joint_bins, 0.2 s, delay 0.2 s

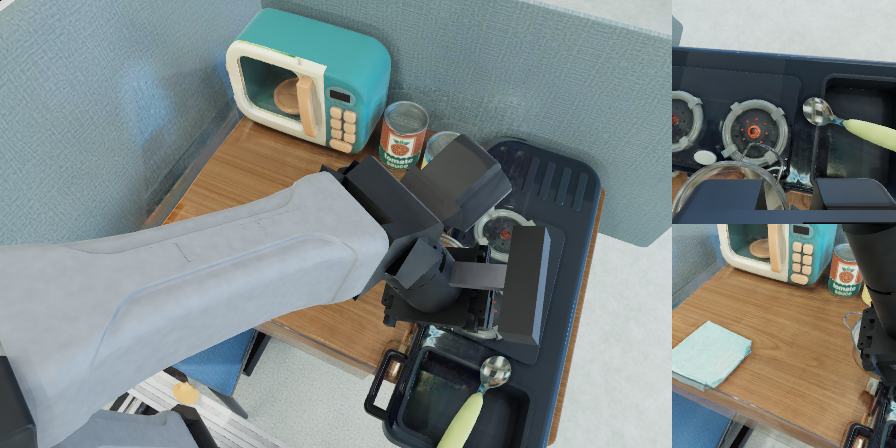R joints -28 81 55 -40 18 52, 255 -157 99, 19 -45 -87, -98 -15 -14, 6. Camera 37 -150 607, 47 21 -86, 41 -91 0

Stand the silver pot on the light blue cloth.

148 118 118 125 129 132 0
